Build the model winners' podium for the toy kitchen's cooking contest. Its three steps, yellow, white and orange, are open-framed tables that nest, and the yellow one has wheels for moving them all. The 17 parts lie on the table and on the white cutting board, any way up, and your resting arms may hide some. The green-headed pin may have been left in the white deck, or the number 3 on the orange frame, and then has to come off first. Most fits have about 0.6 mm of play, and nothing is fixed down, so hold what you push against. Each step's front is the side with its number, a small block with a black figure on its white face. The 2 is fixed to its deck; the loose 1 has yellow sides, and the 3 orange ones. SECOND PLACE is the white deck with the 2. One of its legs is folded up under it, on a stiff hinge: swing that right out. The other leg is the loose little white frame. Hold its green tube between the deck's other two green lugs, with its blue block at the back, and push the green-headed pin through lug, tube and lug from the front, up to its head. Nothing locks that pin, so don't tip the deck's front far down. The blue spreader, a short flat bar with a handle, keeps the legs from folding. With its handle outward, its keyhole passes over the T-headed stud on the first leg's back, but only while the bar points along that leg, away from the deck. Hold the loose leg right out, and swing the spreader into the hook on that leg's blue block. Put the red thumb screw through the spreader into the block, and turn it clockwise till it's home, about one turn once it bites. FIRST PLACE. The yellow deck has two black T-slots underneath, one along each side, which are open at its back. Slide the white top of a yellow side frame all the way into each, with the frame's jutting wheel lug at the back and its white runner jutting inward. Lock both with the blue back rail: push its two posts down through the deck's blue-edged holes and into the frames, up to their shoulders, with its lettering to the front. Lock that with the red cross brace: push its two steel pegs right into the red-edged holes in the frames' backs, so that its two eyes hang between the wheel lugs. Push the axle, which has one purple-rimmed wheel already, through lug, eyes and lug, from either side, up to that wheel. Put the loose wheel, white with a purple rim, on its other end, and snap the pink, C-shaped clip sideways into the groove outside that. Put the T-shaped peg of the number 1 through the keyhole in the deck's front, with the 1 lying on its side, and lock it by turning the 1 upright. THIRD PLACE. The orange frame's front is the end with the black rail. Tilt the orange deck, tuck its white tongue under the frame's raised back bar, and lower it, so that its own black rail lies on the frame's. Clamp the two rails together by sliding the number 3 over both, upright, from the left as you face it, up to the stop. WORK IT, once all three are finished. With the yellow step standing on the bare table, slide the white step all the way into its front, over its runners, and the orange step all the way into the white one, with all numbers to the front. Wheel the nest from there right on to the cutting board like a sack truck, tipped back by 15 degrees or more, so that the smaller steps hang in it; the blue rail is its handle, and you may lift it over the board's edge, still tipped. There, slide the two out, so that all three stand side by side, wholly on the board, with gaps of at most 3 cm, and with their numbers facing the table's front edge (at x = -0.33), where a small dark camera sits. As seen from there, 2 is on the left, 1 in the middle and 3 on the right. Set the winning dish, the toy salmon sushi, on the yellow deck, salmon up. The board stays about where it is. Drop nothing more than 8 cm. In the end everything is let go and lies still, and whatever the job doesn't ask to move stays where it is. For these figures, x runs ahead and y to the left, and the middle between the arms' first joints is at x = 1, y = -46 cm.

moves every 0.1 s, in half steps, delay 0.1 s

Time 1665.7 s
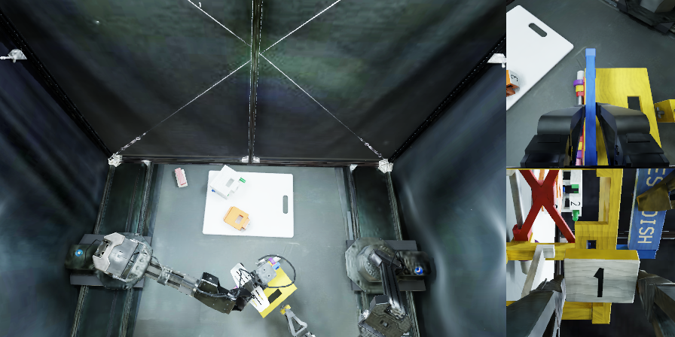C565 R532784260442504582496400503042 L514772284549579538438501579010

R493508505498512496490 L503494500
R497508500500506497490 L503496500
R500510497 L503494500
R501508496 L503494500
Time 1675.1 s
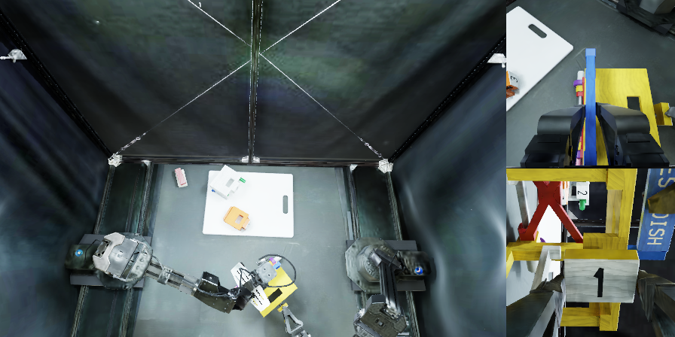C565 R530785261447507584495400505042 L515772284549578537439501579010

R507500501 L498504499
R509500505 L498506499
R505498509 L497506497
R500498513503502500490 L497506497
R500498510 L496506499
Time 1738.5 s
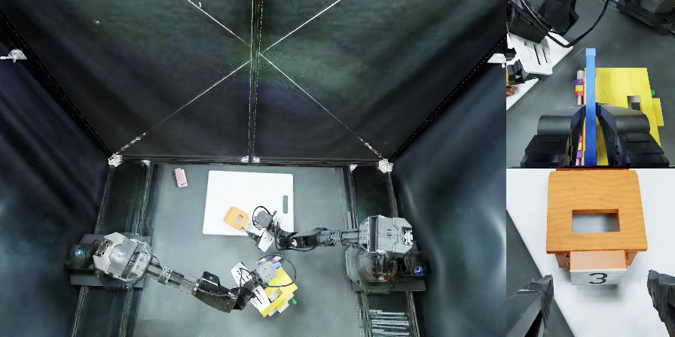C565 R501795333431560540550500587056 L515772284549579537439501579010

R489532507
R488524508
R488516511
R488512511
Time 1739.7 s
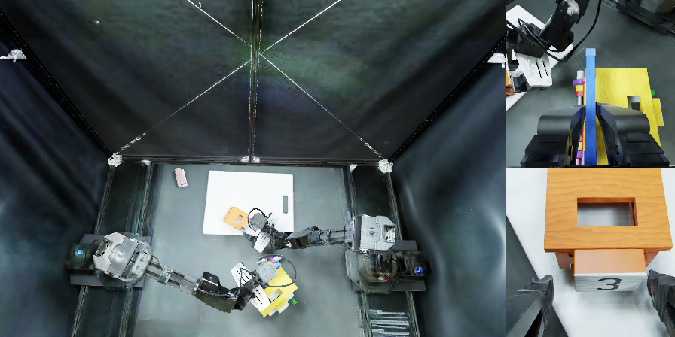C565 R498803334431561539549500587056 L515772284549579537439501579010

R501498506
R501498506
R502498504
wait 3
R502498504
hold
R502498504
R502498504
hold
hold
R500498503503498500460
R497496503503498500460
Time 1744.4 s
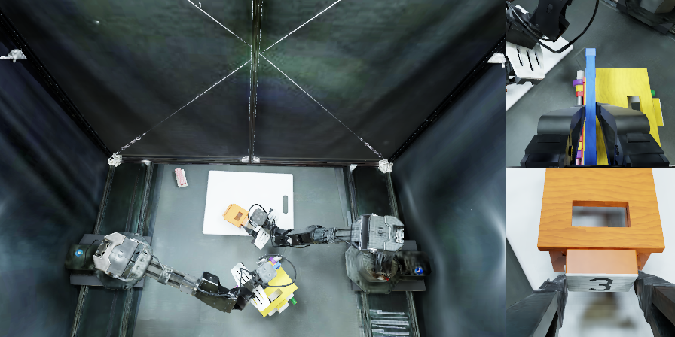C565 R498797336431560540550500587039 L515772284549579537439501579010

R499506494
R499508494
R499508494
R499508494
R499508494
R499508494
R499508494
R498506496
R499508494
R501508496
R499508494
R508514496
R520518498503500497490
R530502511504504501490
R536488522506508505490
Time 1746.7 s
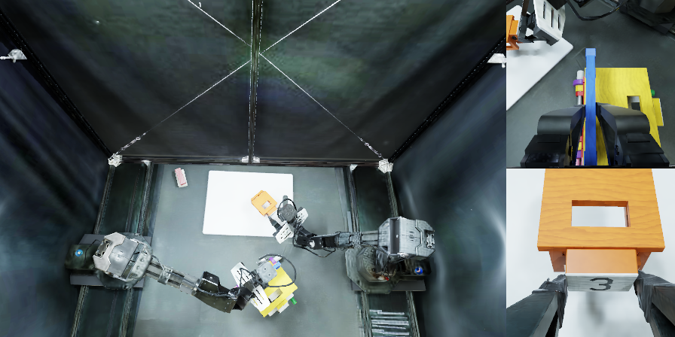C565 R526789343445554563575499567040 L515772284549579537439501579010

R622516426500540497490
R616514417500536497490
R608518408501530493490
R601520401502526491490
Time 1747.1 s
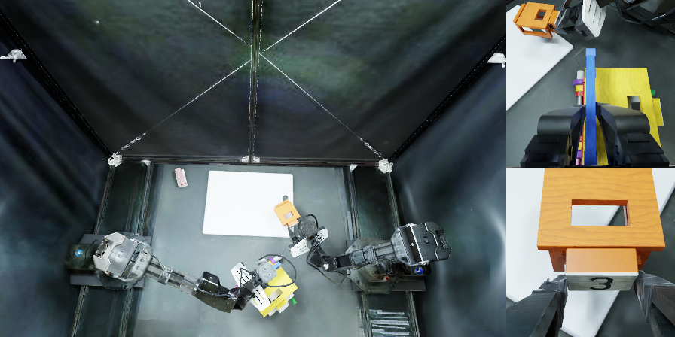C565 R544789331460554574588500547039 L515772284549579537439501579010

R585516392502520494490
R573512384503516497490
R564508380504510498490
R564508380504508498490
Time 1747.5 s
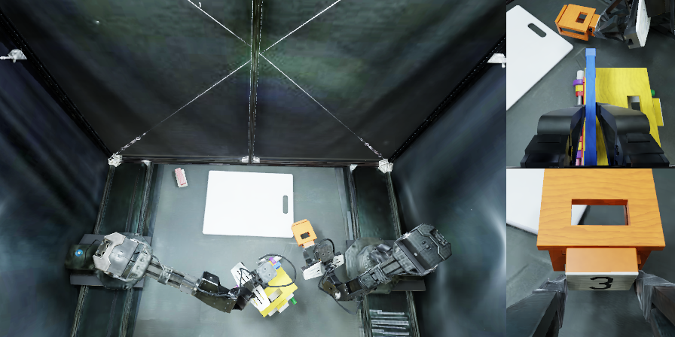C565 R557791311470556578593500536039 L515772284549579537439501579010

R561510380504502495490
R555510378
R547512376504494498490
R541512373506492499490
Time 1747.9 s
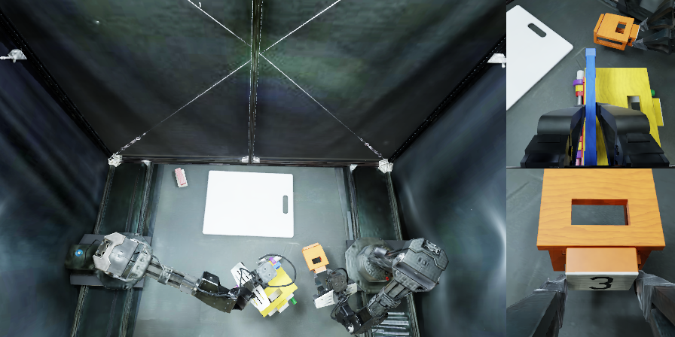C565 R566792288471556578594499535039 L515772284549579537439501579010

R532512374506488499490
R526512372506484499490
R514512372504480501490
R502512370504478501490
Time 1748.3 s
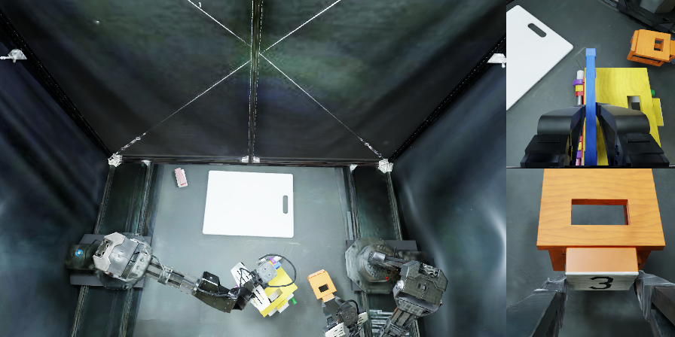C565 R570793265466556575591499542039 L515772284549579537439501579010

R483514381504476501490
R468516387504476501490
R448518412504478501490
R432520432503480503490
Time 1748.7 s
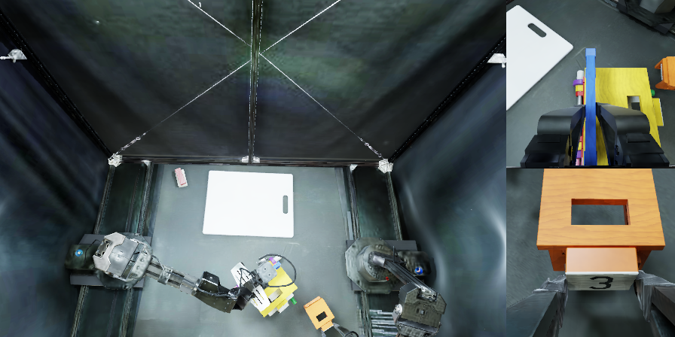C565 R567795244456556570585499553039 L515772284549579537439501579010

R426518458503482503490
R421518477503484503490
R431516493503488503490
R441518503502492501490
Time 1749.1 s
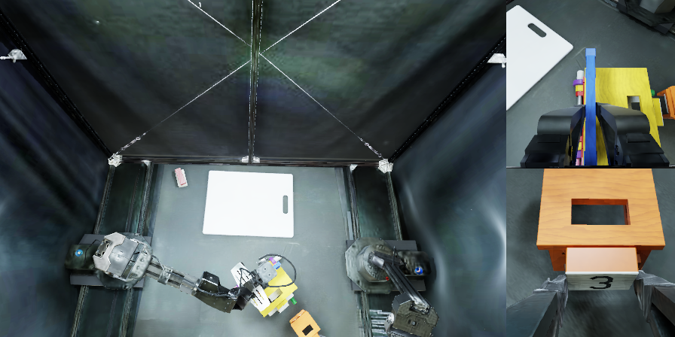C565 R555798235449555566578499562039 L515772284549579537439501579010

R460518514504494501490
R475518524506496499490
R488514521506496499490
R492512519506498499490
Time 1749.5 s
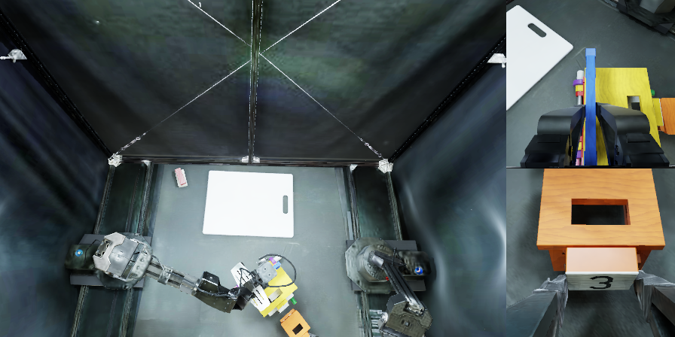C565 R549800236447555565577499564039 L515772284549579537439501579010

R496510515
R498508512
R499502504503498500490
R500500500
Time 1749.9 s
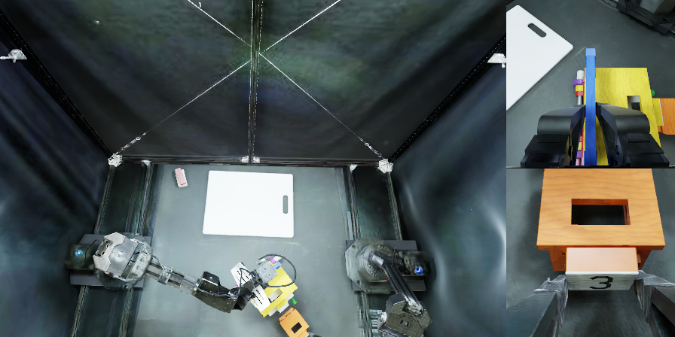C565 R548801237447555565577499564039 L515772284549579537439501579010

hold
hold
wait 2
R499500504500498503490
R497502507
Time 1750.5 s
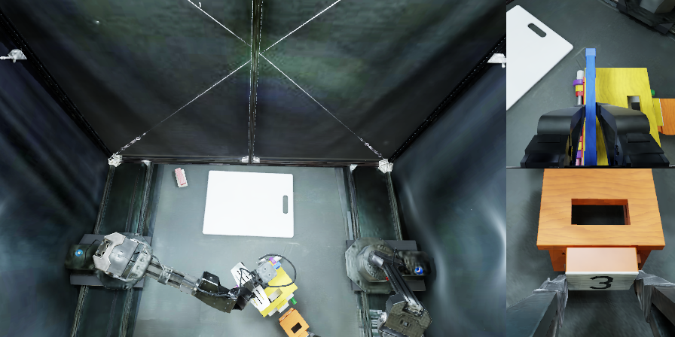C565 R548801237447555565577498564039 L515772284549579537439501579010

R495504516
R491506524500502500490
R489506527
R489506527499504502490
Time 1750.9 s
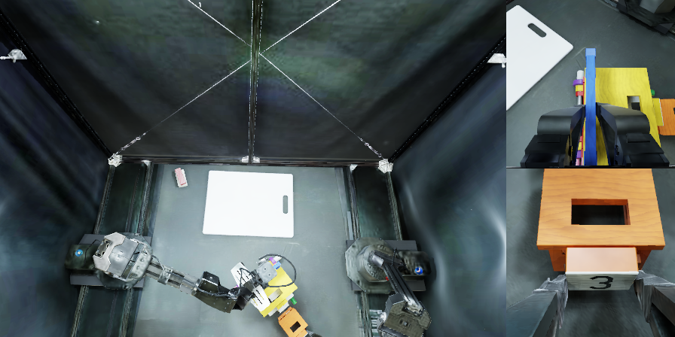C565 R547802239447555564576498565039 L515772284549579537439501579010

R490506525
R491502521
R489500520
R489498520
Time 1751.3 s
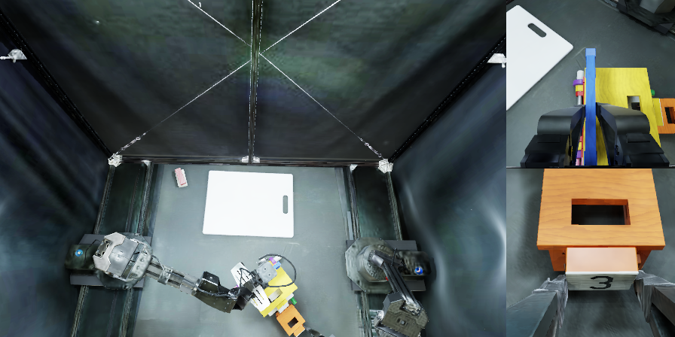C565 R545803242447555565577498564039 L515772284549579537439501579010

R492496517
R494496513
R497494510
R498496509
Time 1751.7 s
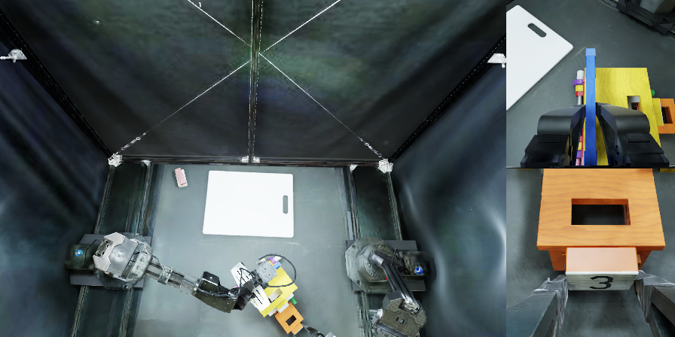C565 R544804243447555565577498564039 L515772284549579537439501579010

R499496504
R500496500
R500498503
hold
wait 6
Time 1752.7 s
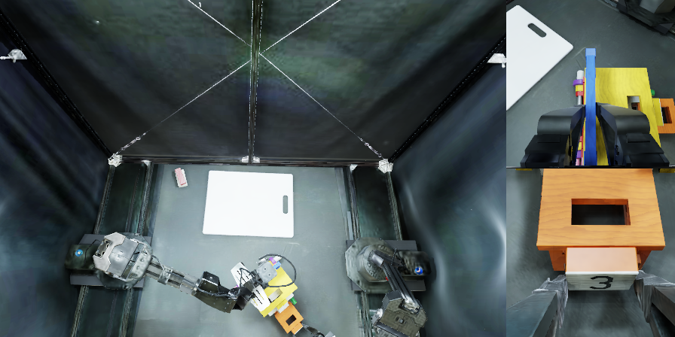C565 R543804243447555565577499564039 L515772284549579537439501579010

hold
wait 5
R498498506
R495498509
R491498514
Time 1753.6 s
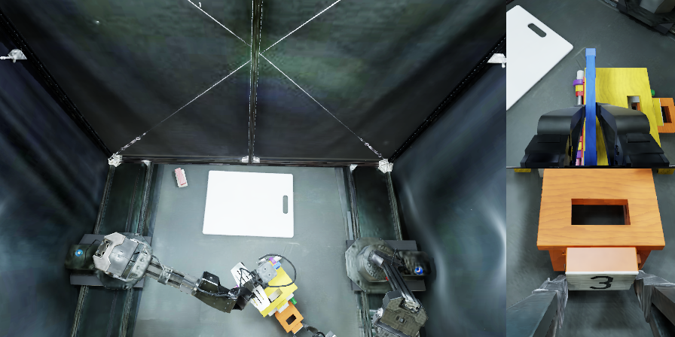C565 R543803244447555565577499564039 L515772284549579537439501579010

R490498512
R489500514
R486500514
R486500517
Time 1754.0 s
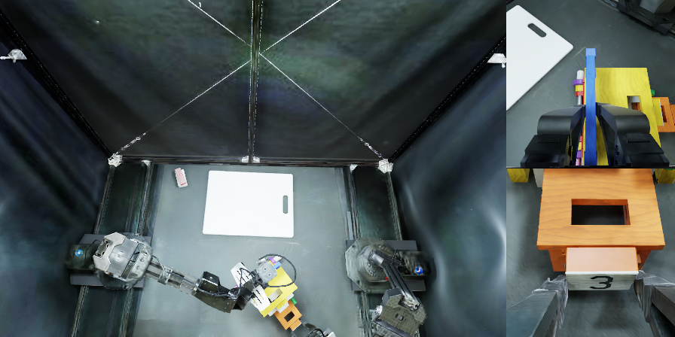C565 R542803246447555565577499564039 L515772284549579537439501579010

R485500519
R487498516
R489500514
R492500509
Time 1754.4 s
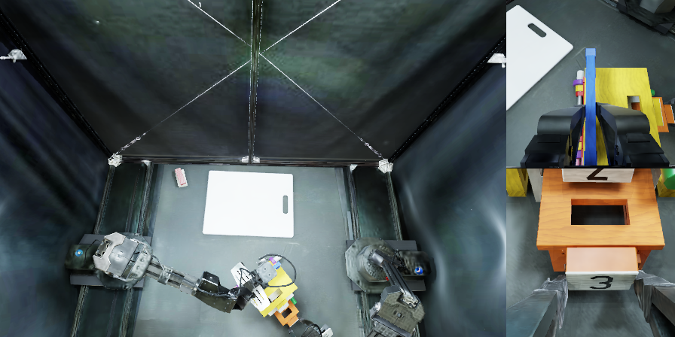C565 R540803249447555565577499564039 L515772284549579537439501579010

R494500508
R496500505
hold
R500502497
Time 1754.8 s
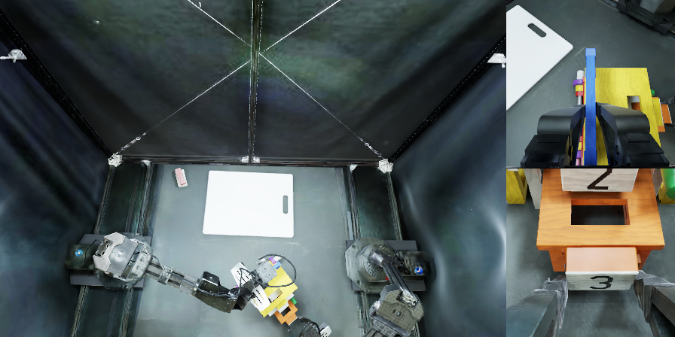C565 R539803250447555565577499564039 L515772284549579537439501579010

R501502493
R501502493
R499502494
R499502494
R499502494
R501502493
R501502493
R498502496
R500504497
R500504497
R501502496
R499504494
R500504497
R498504496
R497506503
R496512512504500498490
R490506515501498498490
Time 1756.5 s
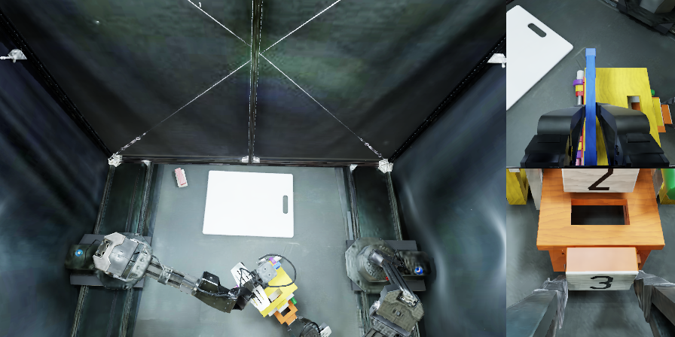C565 R539803250447555565577500563039 L515772284549579537439501579010

R486502520
R483500525
R480498525
R481500526
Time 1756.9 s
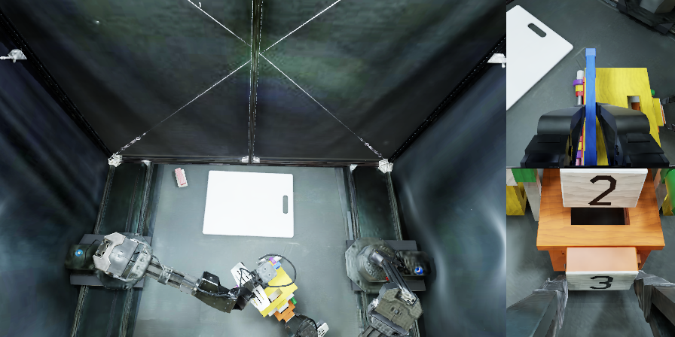C565 R537803253447555565577499564039 L515772284549579537439501579010

R480502528
R481500523
R485500521
R488500518
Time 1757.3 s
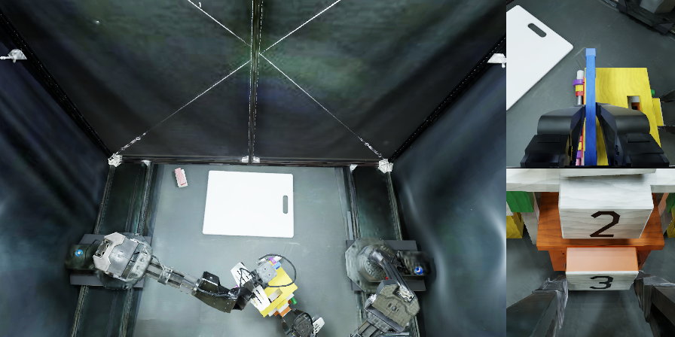C565 R533803257447555565577499563039 L515772284549579537439501579010

R489502517
R487500516
R489500517
R489500517
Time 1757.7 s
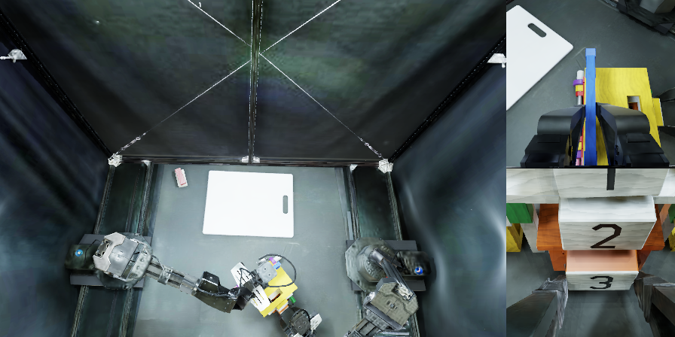C565 R532804259447555564577500564039 L515772284549579537439501579010

R490500515
R493498512
R494500513
R493500512
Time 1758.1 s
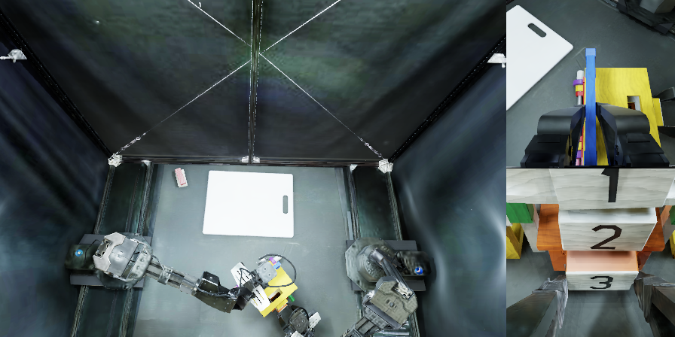C565 R531804260447555564577500564039 L515772284549579537439501579010

R494500513
R494500508
R493502505
R493502505
R492500507
R493500505
R493500505
R493500505
R493500505
R493500505
R493502505
R493500505
R493500505
R492500507
R493500505
R492500507
R493502505
R493500505
R492502509
R490506512
R490504515
R489498520
R488498521
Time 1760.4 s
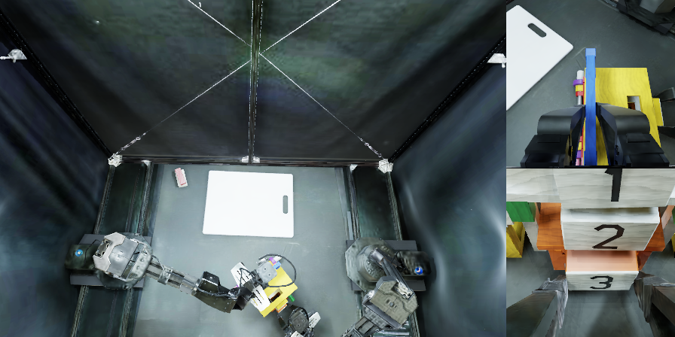C565 R531804260446556563576500565039 L515772284549579537439501579010

R490498522
R488498521
R490498522
R489498520
R489500514
R489500514
R489500514
R490500515
R489500514
R489500514
R489500514
R489500514
R490500515
R490500515
R490502515
R489500514
R490500512
R490502515
R490502515
R491504514 L498500506
R491506514 L497498507
R495500506500502500514 L498500506
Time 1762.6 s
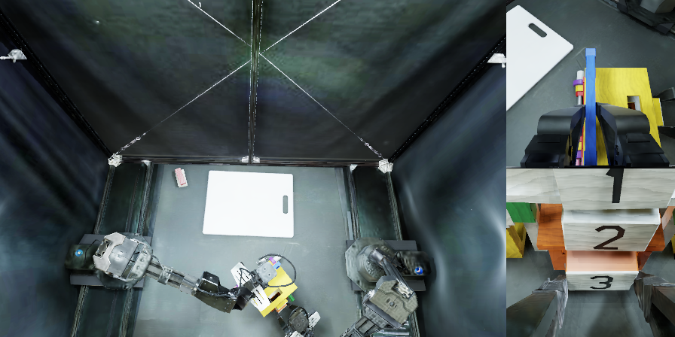C565 R530804260446556563576500565039 L515772284549579537439501579010

R498494496499500502512 L498500506
R500494497499500502510 L498498506
R502496491 L498498506
R502498488 L498500506
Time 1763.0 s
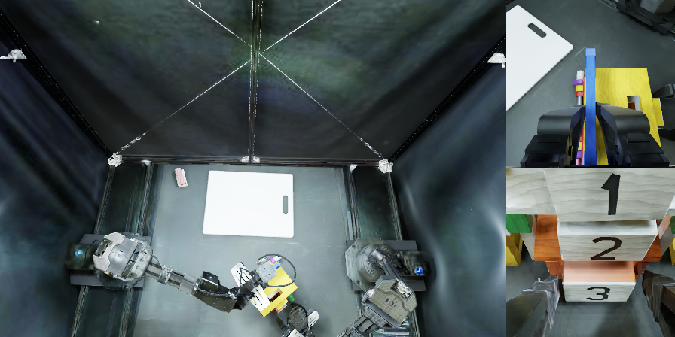C565 R530803261447555564577500564050 L515772284549579537439501579010

R503498490 L497498507
R505492481 L496500505
R507488475 L498500506
R515480466 L498498506
R524474458 L498498506
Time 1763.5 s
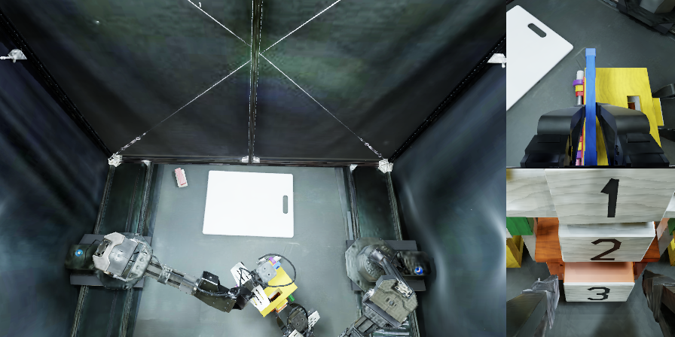C565 R530802261447555565577500564050 L515772284549579537439501579010

R533468450 L498498506500498497491
R538464443 L497500507
R537466448 L494498511495498496491
R535470454 L491500511493498497491
